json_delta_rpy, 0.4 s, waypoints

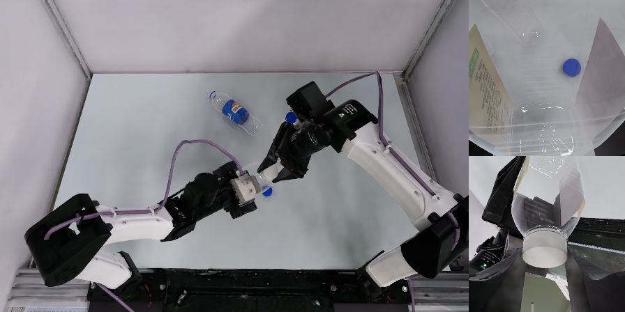R 216 -50 244, 14 48 -86, -36 -79 -50, 42. L 249 5 113, 58 -75 -33, -80 -45 -39, 79. Camera -175 16 959, 52 2 -86, 1 -100 -2

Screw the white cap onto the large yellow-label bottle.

{"right": {"position": {"x": 5.9, "y": -11.6, "z": 5.4}, "rotation": {"roll": -0.8, "pitch": 3.3, "yaw": -9.1}, "grip": 0.39}, "left": {"position": {"x": 0.9, "y": 0.8, "z": 0.1}, "rotation": {"roll": -0.3, "pitch": 0.0, "yaw": 0.2}, "grip": 0.43}}
